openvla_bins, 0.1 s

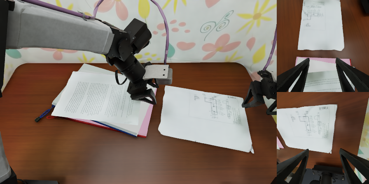R 357 47 482, -20 55 81, 96 27 5, 74. L 52 4 529, 58 58 58, -19 78 -59, 63. Camera 520, 0 -58 -81

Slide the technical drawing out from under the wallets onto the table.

128 128 128 128 128 128 215 128 129 129 128 128 129 179
